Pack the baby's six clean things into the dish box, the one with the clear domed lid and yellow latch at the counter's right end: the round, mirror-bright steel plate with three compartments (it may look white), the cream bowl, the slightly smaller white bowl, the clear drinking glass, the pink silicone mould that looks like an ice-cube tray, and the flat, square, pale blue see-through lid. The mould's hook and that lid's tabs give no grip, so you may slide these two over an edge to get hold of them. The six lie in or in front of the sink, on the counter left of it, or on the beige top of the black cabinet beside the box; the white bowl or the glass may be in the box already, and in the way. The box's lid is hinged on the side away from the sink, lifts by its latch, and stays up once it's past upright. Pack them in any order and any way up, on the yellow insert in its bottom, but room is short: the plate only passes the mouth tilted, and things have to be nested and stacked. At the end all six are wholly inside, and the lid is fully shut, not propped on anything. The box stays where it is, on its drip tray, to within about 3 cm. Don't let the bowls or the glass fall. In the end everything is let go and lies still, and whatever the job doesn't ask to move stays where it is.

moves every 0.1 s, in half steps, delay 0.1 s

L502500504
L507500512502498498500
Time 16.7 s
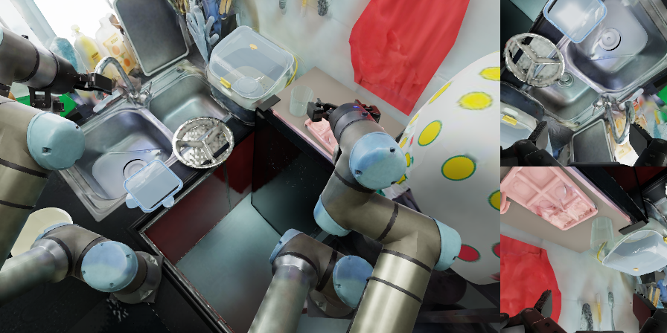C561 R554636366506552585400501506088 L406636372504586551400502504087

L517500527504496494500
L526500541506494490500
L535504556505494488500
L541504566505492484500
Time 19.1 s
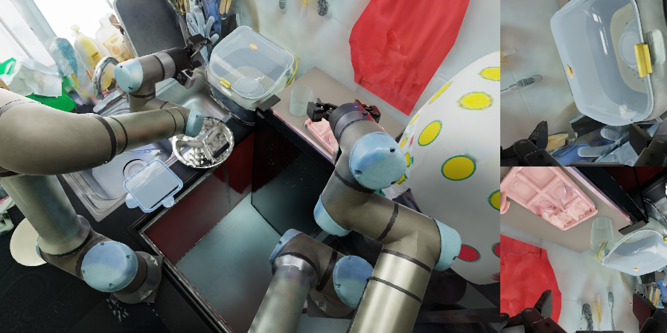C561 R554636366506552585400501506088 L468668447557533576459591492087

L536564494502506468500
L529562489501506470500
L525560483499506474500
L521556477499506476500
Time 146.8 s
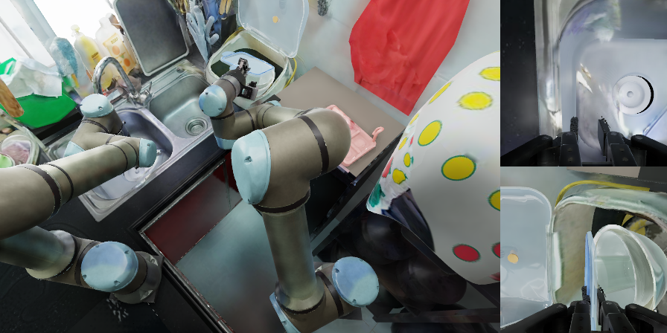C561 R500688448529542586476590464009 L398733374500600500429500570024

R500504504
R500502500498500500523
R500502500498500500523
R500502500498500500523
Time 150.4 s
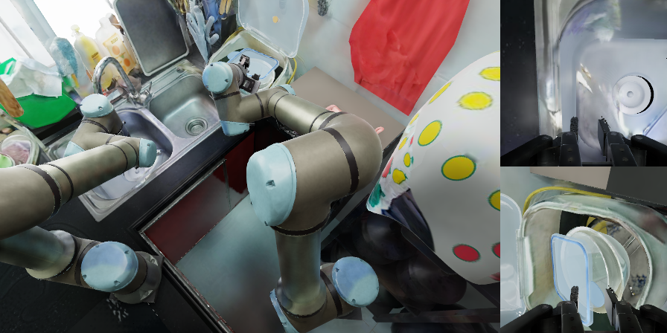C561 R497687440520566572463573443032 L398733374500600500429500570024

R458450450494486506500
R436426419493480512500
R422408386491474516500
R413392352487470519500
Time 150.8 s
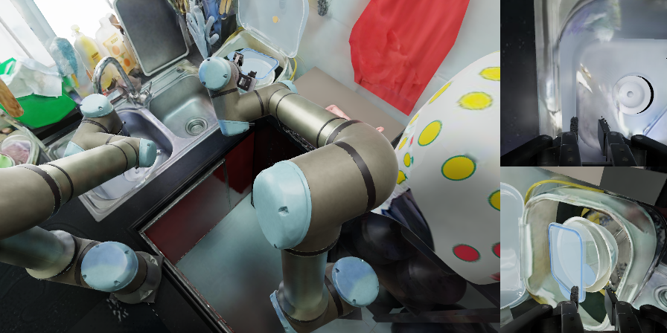C561 R489678430510570571464569437032 L398733374500600500429500570024

R411382318485464521500
R415378284481462523500
R426382255479460523500
R441390229477458523500
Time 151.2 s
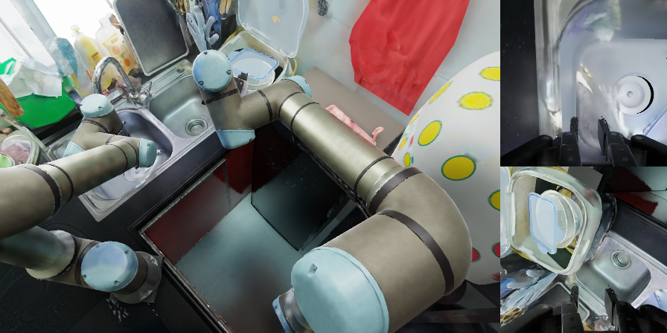C561 R474656397486576563471558423032 L398733374500600500429500570024

R460400210477456525500
R481416197475456525500
R501432194475458525500
R519448199475460521500
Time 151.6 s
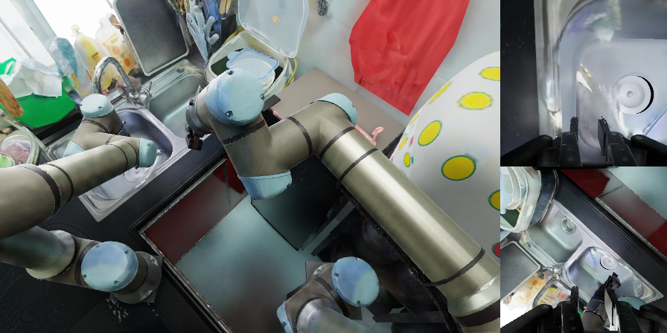C561 R467639344459580543486542410032 L398733374500600500429500570024

R534464214475462521500
R547476235477464519500
R553490265479468517500
R554496299481474513500
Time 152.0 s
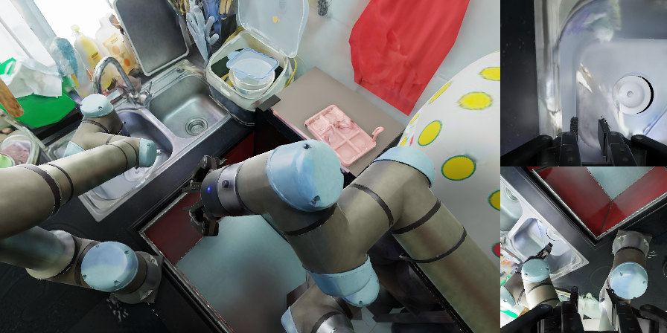C561 R474632293441578519504527404032 L398733374500600500429500570024

R550502337483478511500
R540504382486484509500
R525504429492490506500
R511502469
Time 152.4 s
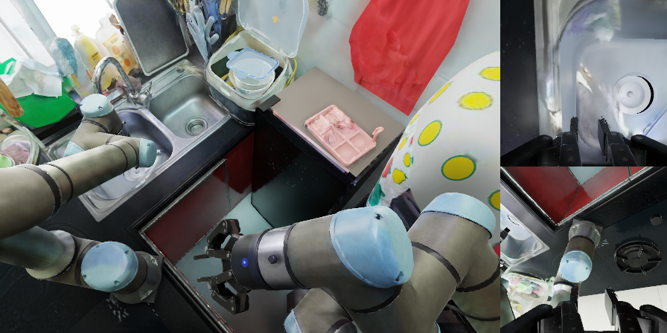C561 R482632265434575504515518403032 L398733374500600500429500570024

R502502494
hold
hold
hold
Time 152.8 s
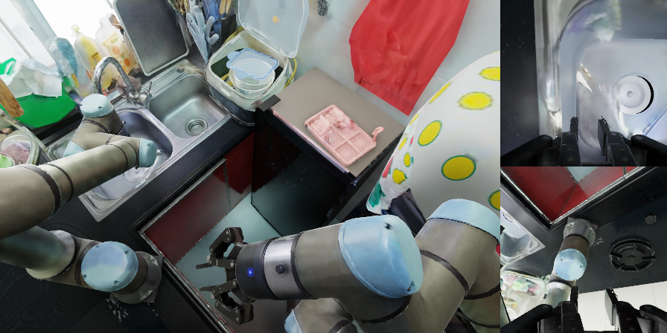C561 R483632263433574502516517403032 L398733374500600500429500570024

hold
L519490521504508500500
L576464576512526495500
L663426644524552491500
L757390688531576484500
L692420627521556489500
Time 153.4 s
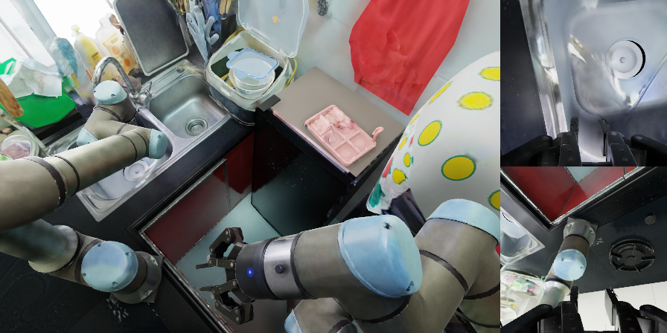C561 R483632263433574502516517403032 L416725390504600508444496583024

L740404612525562487500
L799380591529572483500
L772390579527564485500
L764394535525562485500
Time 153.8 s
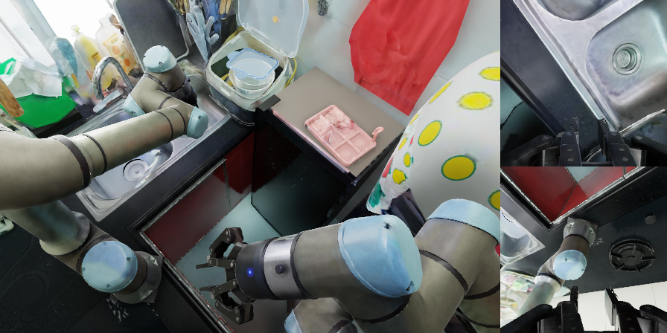C561 R483632263433575502516517403032 L464705412520596521483483597024

L768392503525562483500
L740402500521554485500
L675428479515540489500
L613454480510524494500
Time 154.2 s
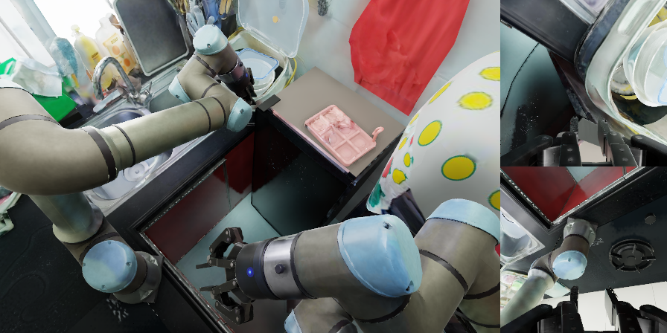C561 R483632263433575502516517403032 L506688414537590524514470594024

L597458485510522494500
L524490495
hold
hold
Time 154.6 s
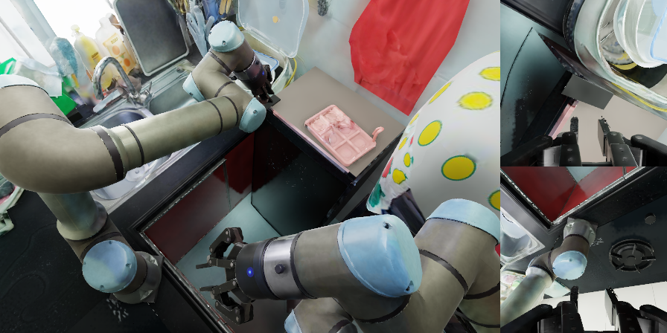C561 R483632263433575502516517403032 L520682412541588524522465591024

hold
L544500504508510502500
L658502506526532505500
L804510489551560510500
L741510482540548508500
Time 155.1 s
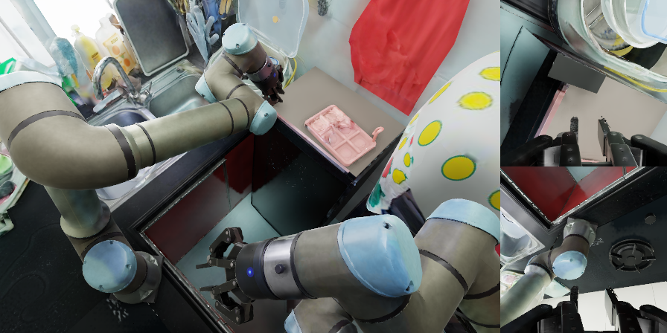C561 R483632263433575502516517403032 L536682412543586527533457584024

L770518445544552508500
L762522417544548506500
L736518422538542504500
L631516443522524501500
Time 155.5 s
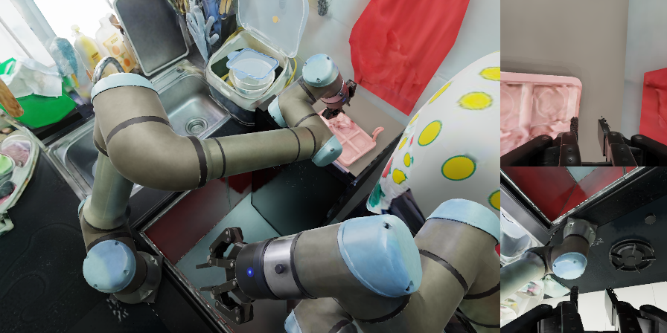C561 R483632263433575502516517403032 L587685402550579536559439553024

L545506480508508500500
L537504482506506500500
hold
hold
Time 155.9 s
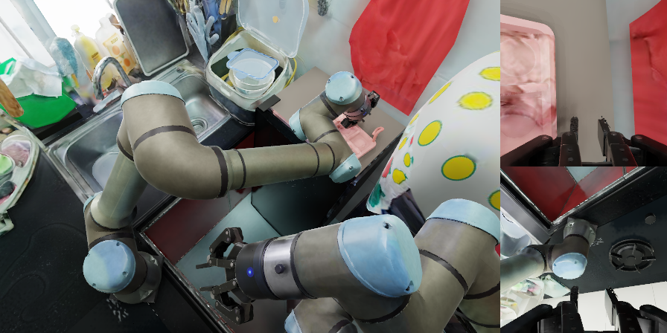C561 R483632263433575502516517403032 L597687397552576538562436545024

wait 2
L504510504
L506522510
L509532512
L507528512
L500524504
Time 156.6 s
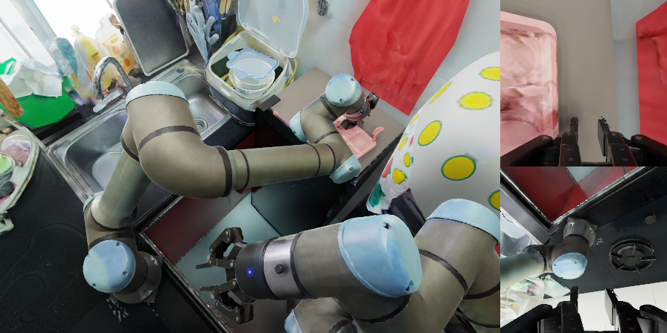C561 R483632263433575502516517403032 L598690398552577538562436545024

L494520500
L484516491
L477508485
L473504479
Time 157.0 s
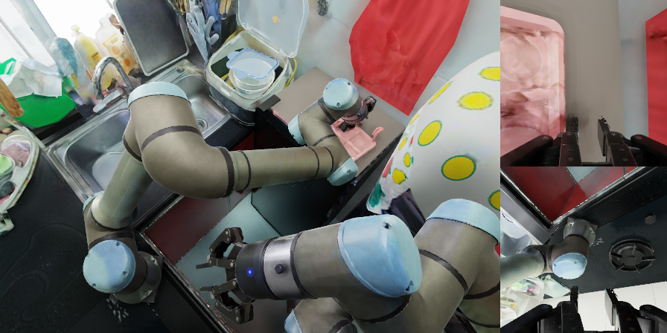C561 R483632263433575502516517403032 L597693398552576538562435545023

L473504477
L473502477
L471504477
L473504477
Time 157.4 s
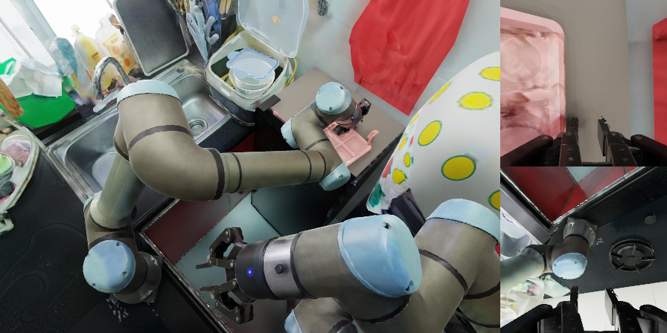C561 R483632263433575502516517403032 L592693395552576538562435545023

L479504481
L479504481
L477504481
L471504477
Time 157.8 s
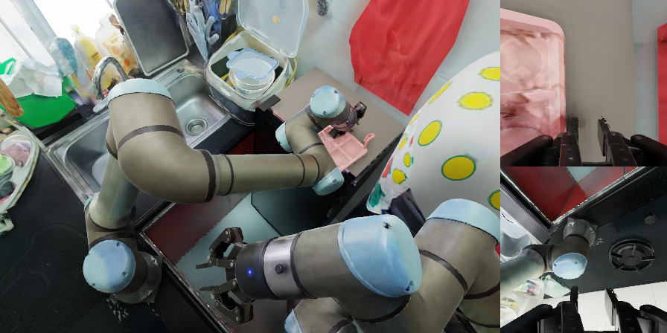C561 R483632263433575502516517403032 L588693391552576538562435545023

L471504477
L471504477
L473504479
L475504481
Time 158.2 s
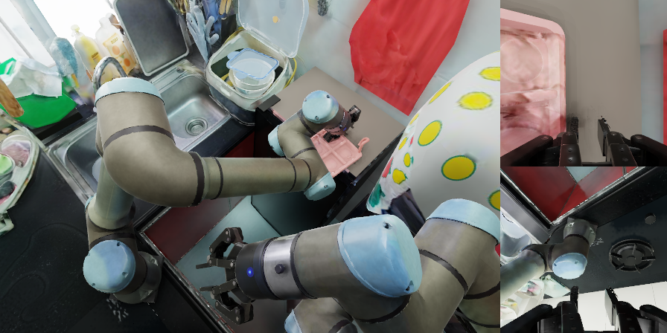C561 R483632263433575502516517403032 L584693388552576538562435545023

L477504483
L485504489
L487504489
L487504489
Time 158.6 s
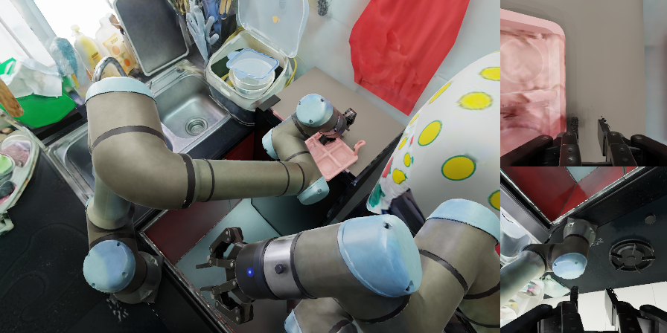C561 R483632263433575502516517403032 L580693385552576538562435545023

L483504485
L488504491
L494504494
L498504498
